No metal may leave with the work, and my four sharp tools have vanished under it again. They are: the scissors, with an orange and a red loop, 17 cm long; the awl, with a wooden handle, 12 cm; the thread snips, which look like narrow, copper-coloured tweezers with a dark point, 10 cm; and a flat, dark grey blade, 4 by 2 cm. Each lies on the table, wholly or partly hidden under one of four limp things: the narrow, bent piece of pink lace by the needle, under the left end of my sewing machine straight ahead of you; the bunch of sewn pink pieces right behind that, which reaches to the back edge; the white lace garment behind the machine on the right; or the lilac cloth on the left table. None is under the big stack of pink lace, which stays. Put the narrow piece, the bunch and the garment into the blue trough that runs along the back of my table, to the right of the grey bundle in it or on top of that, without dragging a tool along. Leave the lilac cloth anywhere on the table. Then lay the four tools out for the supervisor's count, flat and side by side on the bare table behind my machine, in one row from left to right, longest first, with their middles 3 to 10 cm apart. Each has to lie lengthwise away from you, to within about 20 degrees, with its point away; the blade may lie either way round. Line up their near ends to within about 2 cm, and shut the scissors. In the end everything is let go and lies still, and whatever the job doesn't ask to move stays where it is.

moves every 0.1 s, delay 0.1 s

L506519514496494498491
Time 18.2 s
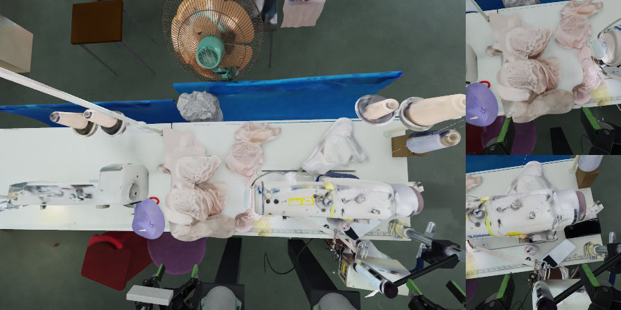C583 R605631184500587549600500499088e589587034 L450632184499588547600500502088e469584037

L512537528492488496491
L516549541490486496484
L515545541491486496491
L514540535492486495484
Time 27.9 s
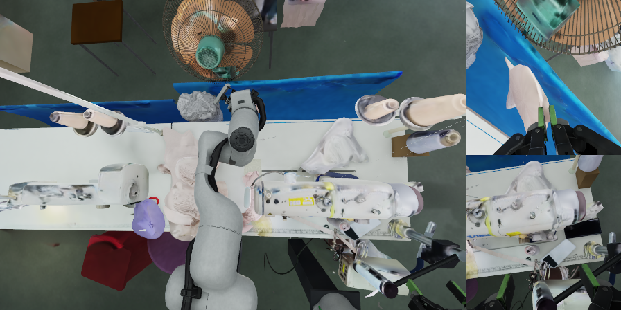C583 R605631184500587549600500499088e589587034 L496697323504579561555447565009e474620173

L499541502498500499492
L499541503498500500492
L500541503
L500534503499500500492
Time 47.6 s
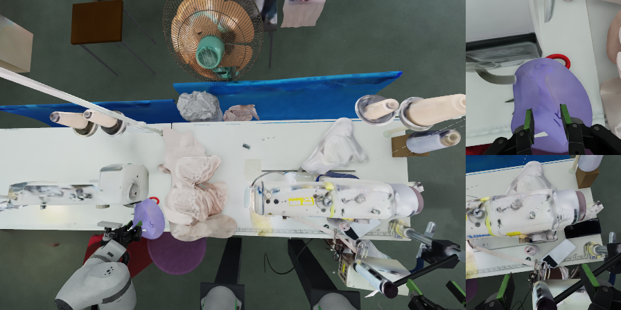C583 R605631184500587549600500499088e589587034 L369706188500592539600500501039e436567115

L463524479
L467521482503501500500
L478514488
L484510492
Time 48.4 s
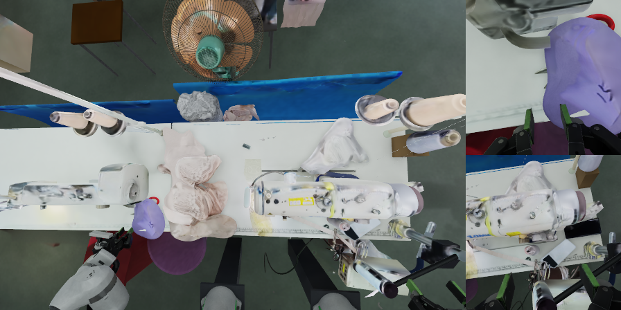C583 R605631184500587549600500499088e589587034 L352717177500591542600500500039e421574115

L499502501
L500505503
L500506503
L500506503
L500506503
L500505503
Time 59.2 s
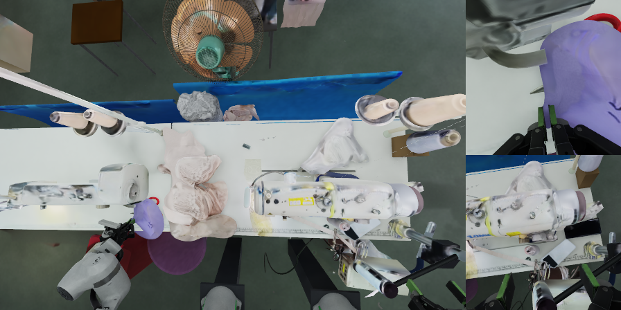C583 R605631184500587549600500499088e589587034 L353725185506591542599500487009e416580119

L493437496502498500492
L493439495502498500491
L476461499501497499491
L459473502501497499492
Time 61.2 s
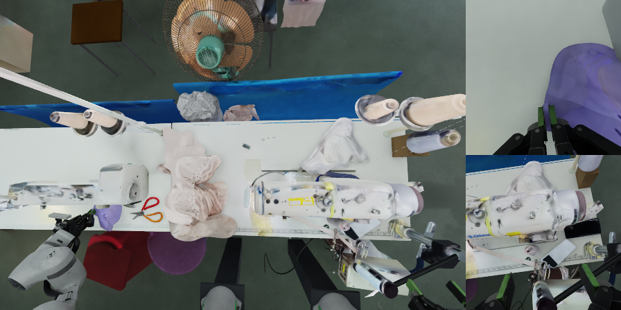C583 R605631184500587549600500499088e589587034 L301724196500586550600500500009e395609124

L498496500
L498497500
L499498500
hold
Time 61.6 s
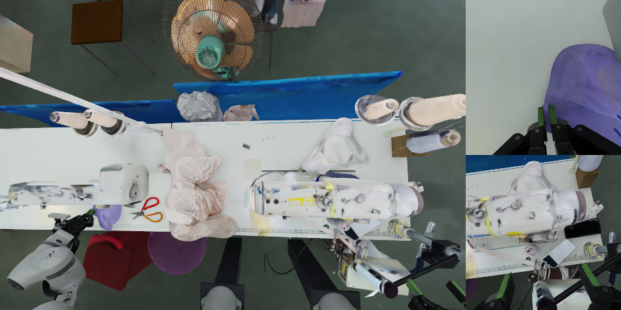C583 R605631184500587549600500499088e589587034 L300724196500587550600500500009e395609124

hold
hold
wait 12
R489509518497503501494 L500500500500500500526
R477518535493505501494 L500500500500500500526
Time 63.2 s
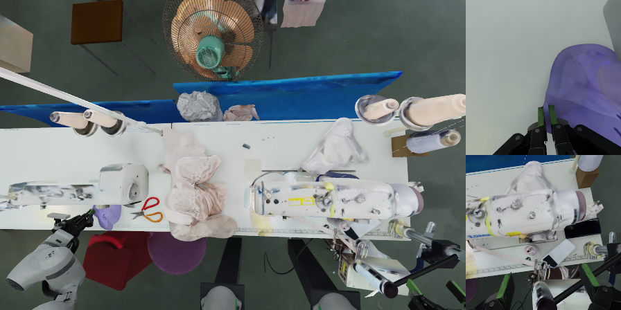C583 R605631184500588548600500498087e589585036 L300723196500587550600500500009e395608124

R469524549491506501489 L500482500500500500525
R471520548491507502494 L500465500500500500516
R474517542492507502489 L523472492497486497506
R472518542492506502494 L547495482493472494500
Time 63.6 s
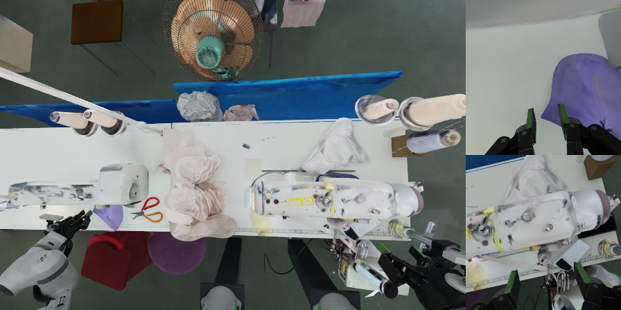C583 R593640201503593537599501489075e588569058 L300715196499587550600498504035e398603124

R472521545492506502490 L562513480490466496500
R473520545492507502495 L558506483490467496500
R473519544492507501489 L554501484492467495500
R473519543492506501494 L555503482492467494500
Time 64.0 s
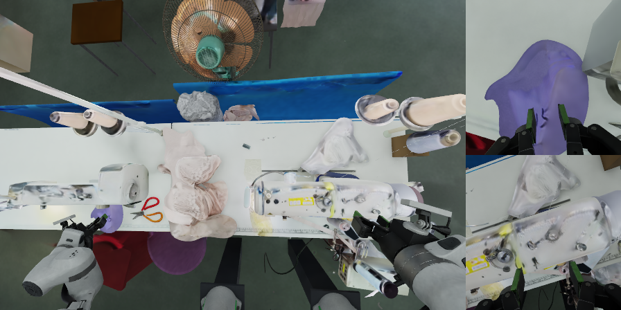C583 R581649218503597526598502480063e587560085 L323716189487593536586493550035e414586128

R474520543492506501489 L558503486495466495510
R474520544492507501495 L559500490498466496510
R473519544492507501488 L559500491499467496517
R472519544491506501493 L560500492499467496509
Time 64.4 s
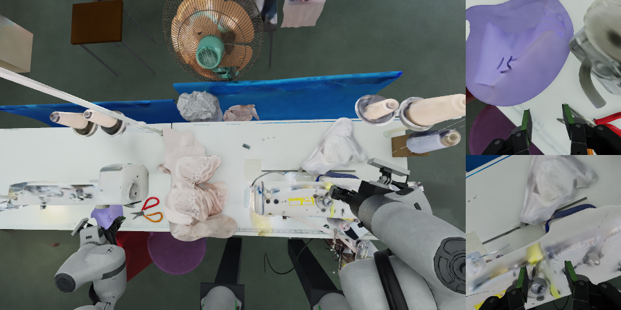C583 R569658235503599514596501470052e586562112 L346717185481595523550490586046e431577134

R476525541491507501487 L555500497499467496516
R479531540490507501494 L549500497499467496508
R489520524494504501494 L527500497499480497507
R494523517495508503500 L522500503499485498500
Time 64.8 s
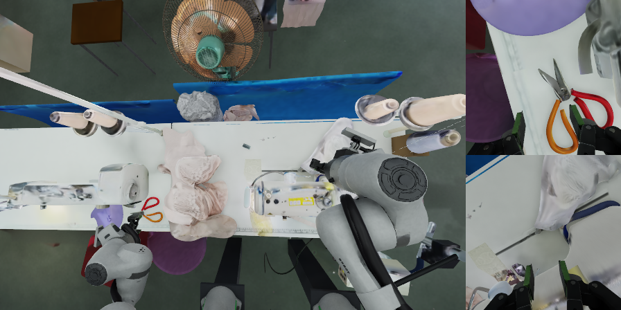C583 R559670251502600501592499462038e585571137 L368717185479597513507489599063e447573137

R497530512495513504500 L524502505500481497500
R499551512492514506500 L525505516499482498500
R503559512493515506500 L514508522499485499500
R507553506494515506500 L500507516499489499500
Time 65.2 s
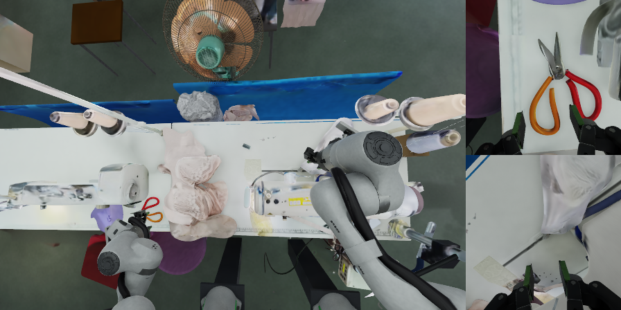C583 R558686255495600492584500446039e585580149 L377718189480598508481488598063e456574141

R507549503494514506500 L500504512499492498500
R506546504494512505500 L502501504500496499500
R506541505495511504500
R503525503497508503500
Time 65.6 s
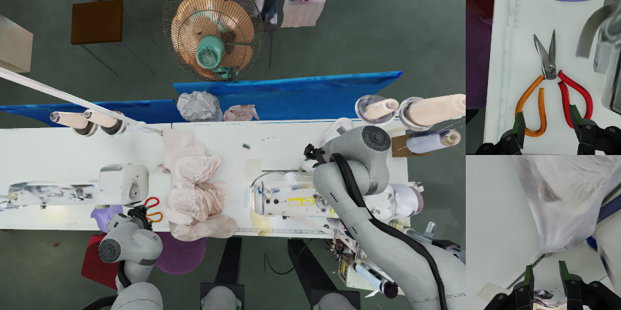C583 R561707257485598485572500430039e587590159 L377719193481598505472490595063e459577145

R501517502498505502500
R501508501
R500503501
hold
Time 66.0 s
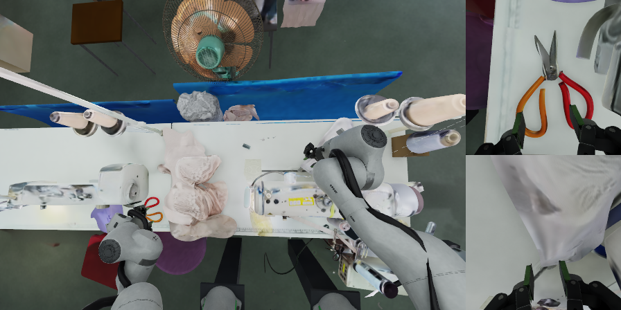C583 R562713257482597483567500426039e588594162 L377720193481598505472490595063e459577146

hold
hold
hold
R499503500500498500500
R498505499500496500500
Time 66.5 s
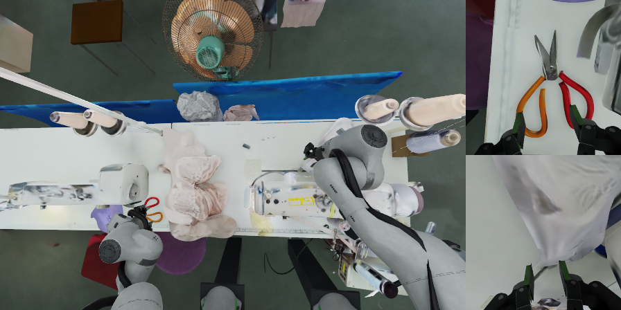C583 R562713257482597484567500426039e588594162 L377720193481598505472490595063e459577146

R498507500500496500500
R499507501500496500500
R499507501500495500500
R498506500500495500500
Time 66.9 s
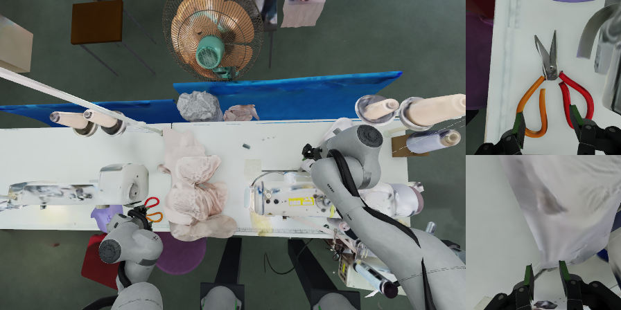C583 R561716257483597482572500430039e588595163 L377720193481598505472490595063e459577146

R498506501500497500500
R500507501
R501507501
R501508501
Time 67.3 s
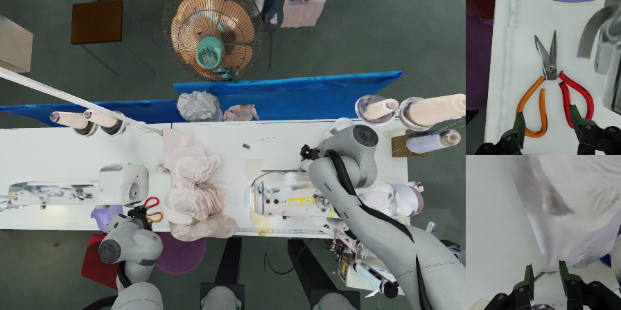C583 R560718256483597481574500433039e587597164 L377720193481598505472490595063e459577146

R501507501
R500506501
R500507501
R501508501
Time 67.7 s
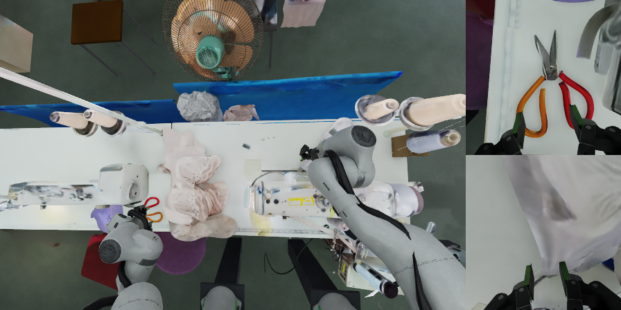C583 R560720256483597482574500432039e587598165 L377720193481598505472490595063e459577146

R501509501
R500500500
R500500500
hold
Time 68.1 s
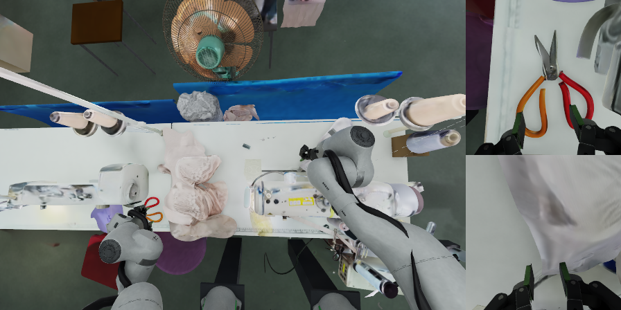C583 R560721256483597482574500433039e587598165 L377720193481598505472490595063e459577146

R501502499
R501502500
R501504500500500500494
R501505500500500500494
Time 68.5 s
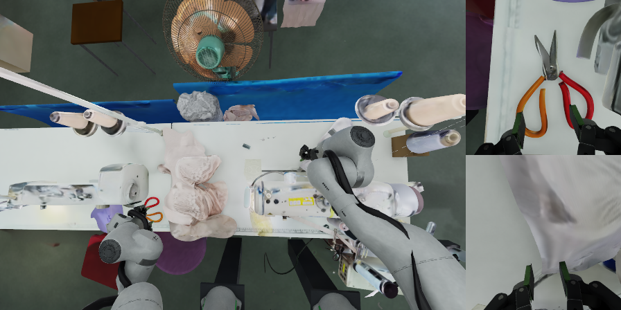C583 R560721256483597482574500433038e587598165 L377720193481598505472490595063e459577146

R500505500500500500463
R499504501500500500468
R499504501500500500470
R500504500500500500479
